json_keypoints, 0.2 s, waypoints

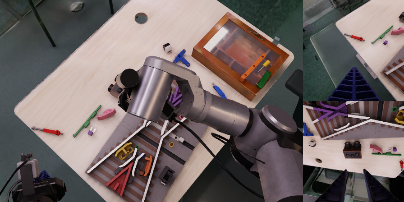R 487 -168 177, 35 -3 -94, -37 91 -16, 39. L 406 146 132, 68 -14 -72, -29 -95 -8, 2. Camera 169 -56 1024, 29 -16 -94, -48 -88 0
{"right": {"points": [445.9, -165.2, 289.1, 498.5, -195.5, 181.5, 476.4, -141.5, 171.7]}, "left": {"points": [324.6, 163.3, 218.4, 402.6, 135.9, 130.8, 408.9, 156.8, 132.6]}}

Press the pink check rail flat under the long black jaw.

{"right": {"points": [455.7, -146.4, 278.6, 502.6, -178.2, 168.6, 485.1, -120.9, 161.1]}, "left": {"points": [333.1, 189.1, 207.8, 418.9, 161.7, 127.7, 423.8, 182.4, 128.7]}}
